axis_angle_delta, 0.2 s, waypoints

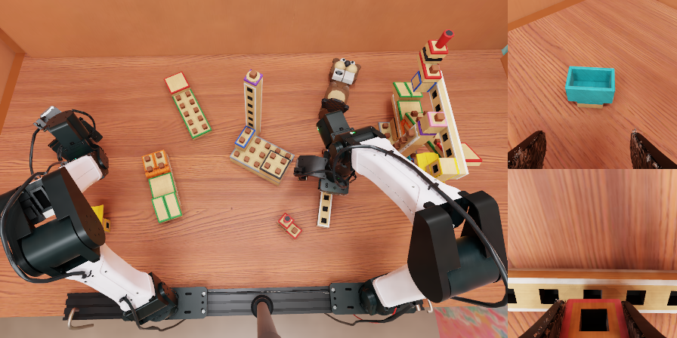R 287 -169 48, 0 -1 -100, 98 -19 0, 30. L 434 526 80, 57 65 -50, 76 -65 1, 57. Camera 60 34 796, 34 -1 -94, -3 -100 0

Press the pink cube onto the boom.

right position: -0.1 -0.1 -0.2; rotation: -0.22 0.47 -0.86 0.6; gripper: 0.0
left position: 0.0 0.0 0.0; rotation: -1.00 0.00 -0.03 0.1; gripper: 5.8
